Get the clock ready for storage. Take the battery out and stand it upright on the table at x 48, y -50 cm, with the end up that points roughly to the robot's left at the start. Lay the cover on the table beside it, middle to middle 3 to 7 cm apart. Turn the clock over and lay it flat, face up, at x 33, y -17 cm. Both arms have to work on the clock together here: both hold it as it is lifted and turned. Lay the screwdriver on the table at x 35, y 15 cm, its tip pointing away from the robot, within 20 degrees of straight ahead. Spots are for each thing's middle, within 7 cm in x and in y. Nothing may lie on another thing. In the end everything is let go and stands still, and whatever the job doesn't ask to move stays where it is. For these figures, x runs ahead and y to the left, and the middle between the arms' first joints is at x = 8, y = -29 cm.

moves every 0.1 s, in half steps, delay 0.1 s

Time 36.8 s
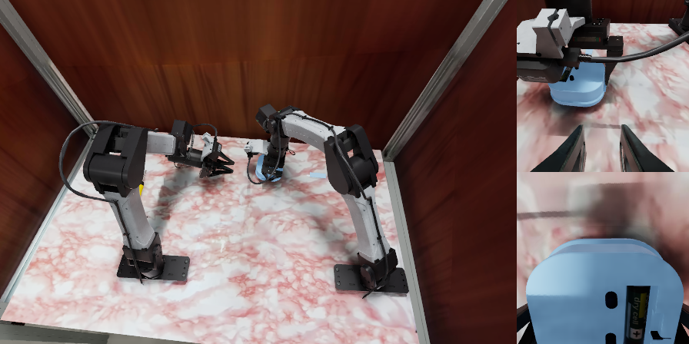C557 R512701379486599499515503599096 L482688373594534496496498400030

R504514462500490500500
R504514459499490499500
R500512463499490499500
R501512470499492499500
R503512475499492499500
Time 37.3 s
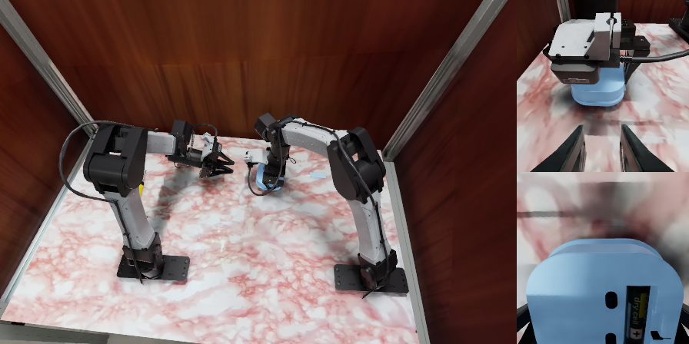C557 R512702371486599498510504599096 L482688373594534496496498400030

R503512480499494499500
R501512482500494500500
R501514482500494500500
R501512487
R501514493
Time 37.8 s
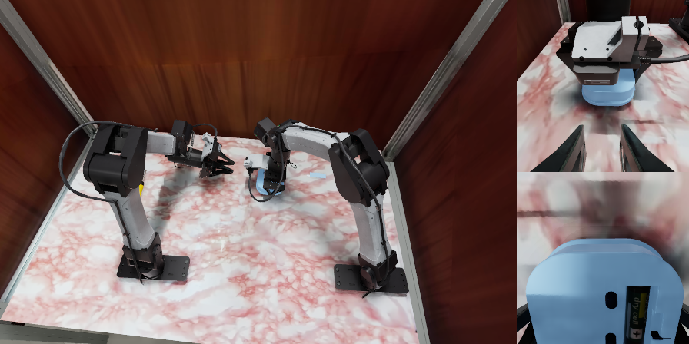C557 R512703367486599497508504600096 L482688373594534496496498400030

R503516497
R503518497
R503518497
R501516499
R503514497
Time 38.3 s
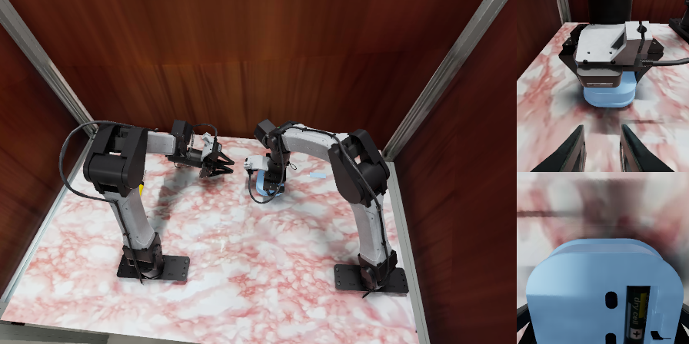C557 R512704367486599497508504600096 L482688373594534496496498400030

R503514497
R503514497
R503514497
R503512497
R501510499
R501508499
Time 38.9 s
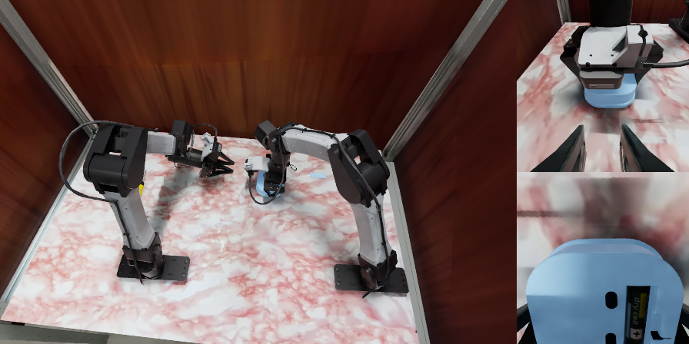C557 R513704367486599497506504600096 L482688373594534496496498400030

R501508499
R501506499
R500506500
R500506500
R500506500
R500506500
R500506500
R500506500
R500506500
R500504500
R500504500
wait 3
R500500500500500500514
hold
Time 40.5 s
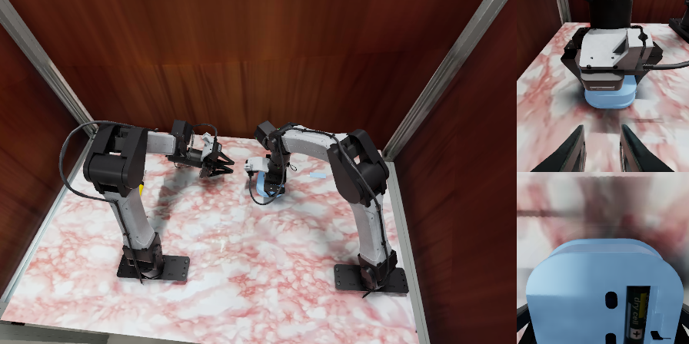C557 R513705367486599497506504600096 L482688373594534496496498400030

hold
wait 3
R500490500
R500480500
R499460501
R496440504
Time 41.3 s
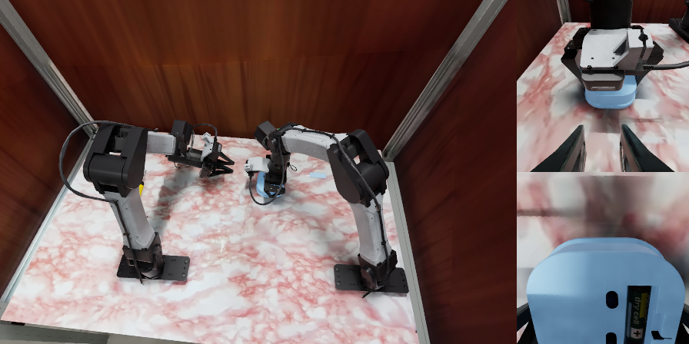C557 R513705366487599496506505600097 L482688373594534496496498400030

R493428510
R492422511506500506500
R492432511506516506500 L518506498499502501500
R493444513504532504500 L537512497
R497452511503546503500 L555522492
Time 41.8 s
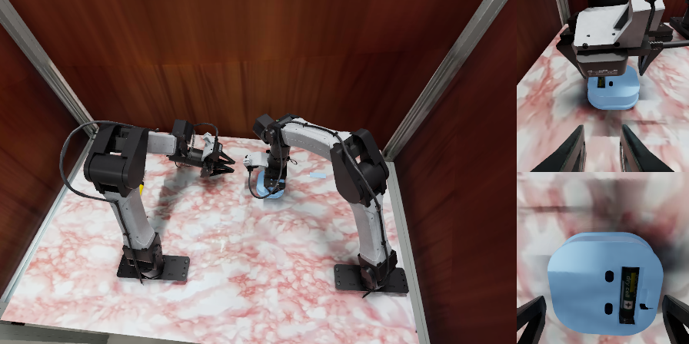C557 R513698366489599493509508599097 L484688374594534496495501400030

R497454514503552503500 L558530487487496504500
R499458513503542503500 L539528485480494506500
R502460516504544501500 L531526488477492506500
R503462517504544501500 L528524497483492503500
R504462516504540501500 L523522497486494503500
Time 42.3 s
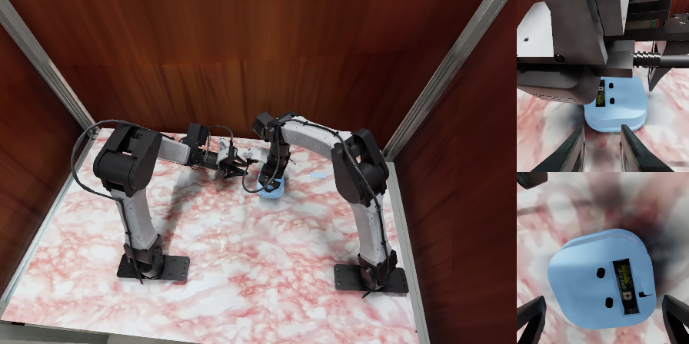C557 R513697367489599494533510594097 L494691373594533495493504400030

R506464517504544499471 L510518493484494504500
R507466518504550499471 L500512497487494504500
R507468521504556499486 L497508500492496503500
R510470521503558497500 L499506499494498503500
R510472521503560497500 L499506499
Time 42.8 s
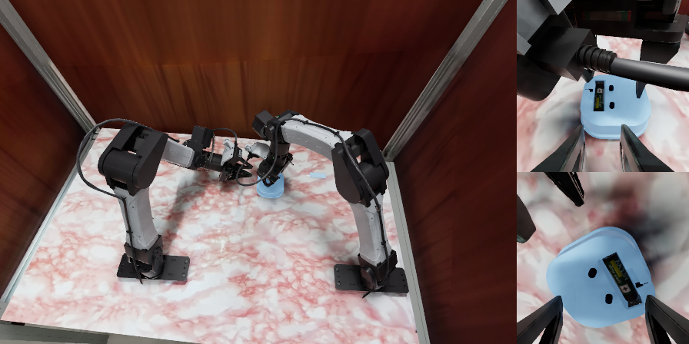C557 R513695367490599494556511582069 L497692372594534495495499400030

R512474523503562497500 L497504500
R513480521501562496500 L499504499
R514480522501564496500
R516484524501564496500
R519488524500564494500
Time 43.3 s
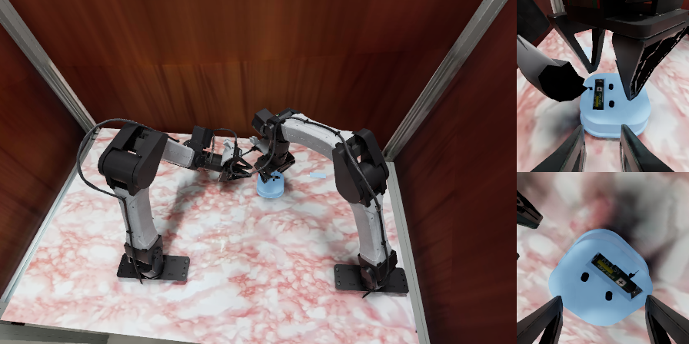C557 R512694369490599496581511558069 L496693372594534495495498400030

R519490524500564494500
R517494522500564494500
R517498520500564494500
R517500520500564494500
R519502518500564494500
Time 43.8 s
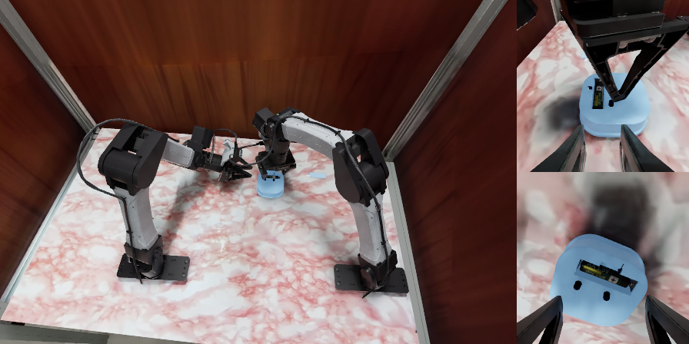C557 R513694370491600497596510527069 L496693372594535495496497400030

R517504517499566493500
R517504517501550493500
R517502517503532494500
R514496517504518496500
R514496517504512496500
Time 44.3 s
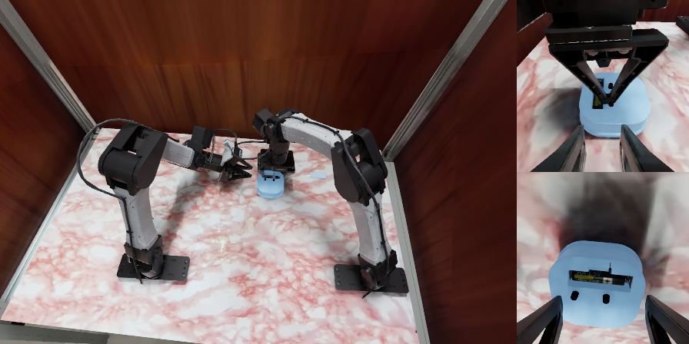C557 R514695371492600497600508500069 L496693372594535495496497400030

R514496517506510497500
R514496517506508497500
R511496514504506499500
R509496508
R503496506
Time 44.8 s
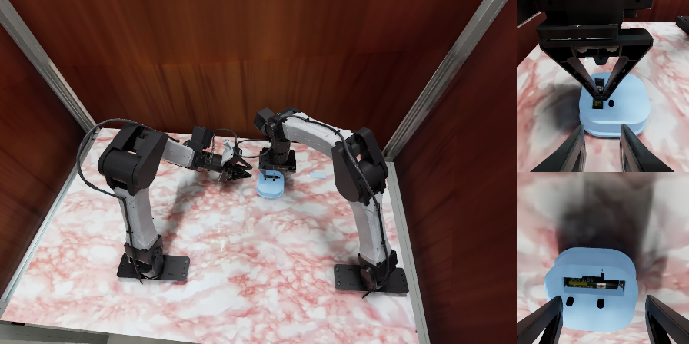C557 R516695372494600498600506496069 L496693372594535495496497400030

R500496503
R499496501
R499496501
R500496500
R500496500
hold
hold
hold
R499496499
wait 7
R501504499500502500500
R504510496500506500500
R506512494
R507516490
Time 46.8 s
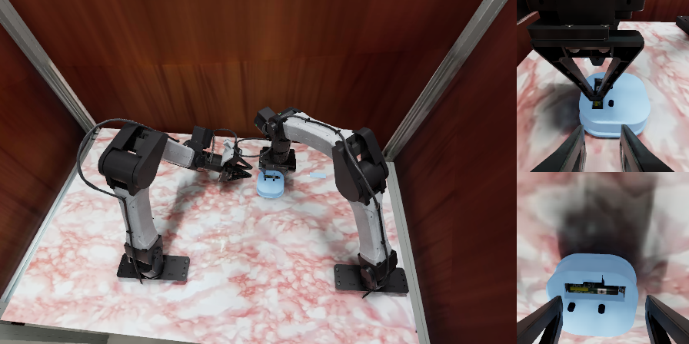C557 R515696373493600500600507494069 L496693372594535495496497400030

R507514493
R506514494
R507516493
R506516491
R507518490
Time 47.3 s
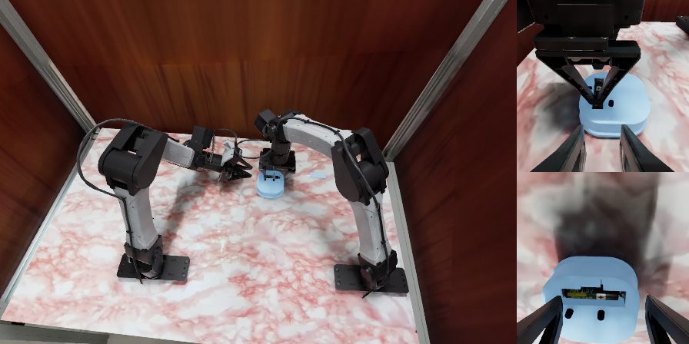C557 R515698373493600501599507493069 L496693372594535495496497400030

R507518490
R507518490
R507520490
R507516493
R507514490
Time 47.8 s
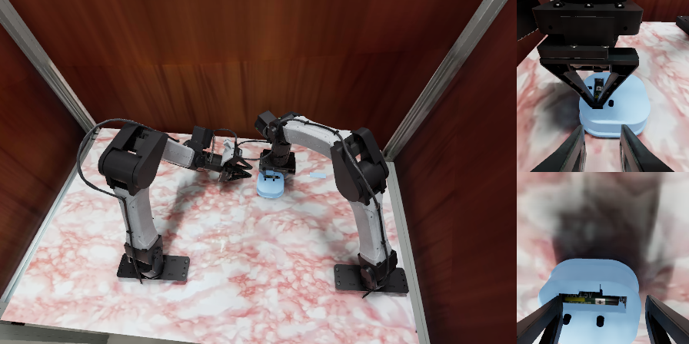C557 R515699373492600501599508493069 L496693372594535495496497400030

R506512491
R506512491
R507512493
R506512491
R507512493
R506510494
R503508497
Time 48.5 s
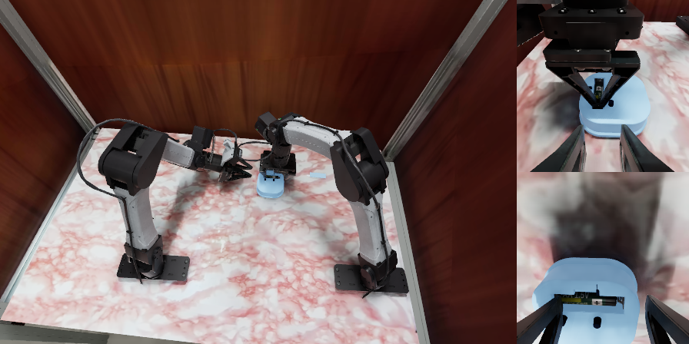C557 R516700372493600500599507493069 L496693372594535495496497400030

R501506499
R501506499
R501506499
R501506499
R501506499
R501504499
R501504499
R501504499
R501504499
R501504499
R501504499
R501504499
R501504499
R501504499
R501504499
R501504499
R518528487493500490500
R532550476486502480500
R532550476486502480500
R541566470483502475500
R552582461480500469500
R552580461478500471490
R552578461480500472490
R555576464481500470485
R555574464481500470489
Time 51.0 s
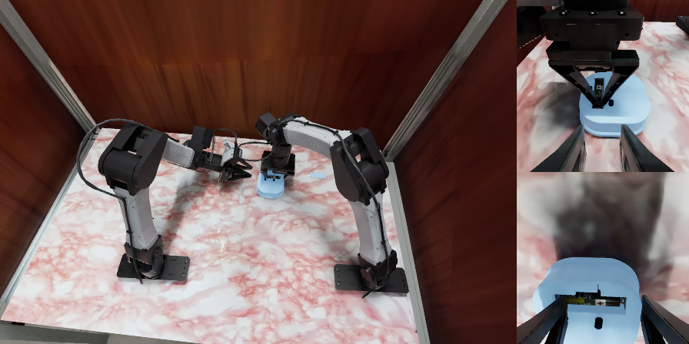C557 R516700372492600499599508492059 L496693372594535495496497400030

R552574464481500473485
R549574464481498473489
R553574460480498472487
R550570460480498475492
R548566466481498476487
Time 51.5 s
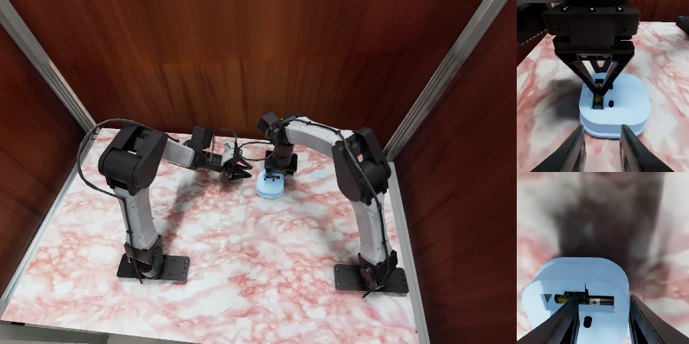C557 R518700372493600499599506491041 L496693372594535495496497400030

R546566464483496478491
R545566466483496478493
R539568466481496479500
R528544477487496485500
R518522487493496490500
